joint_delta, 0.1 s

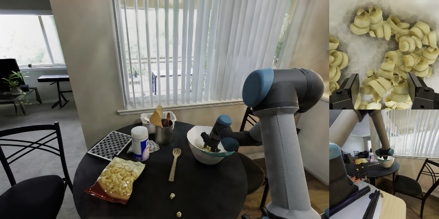R joints -193 -54 113 -166 -83 -111, 641 17 59, 31 5 -95, 94 14 32, 54. Camera -97 527 744, 88 -25 -41, -27 -96 0

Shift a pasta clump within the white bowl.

R520513497483438678500
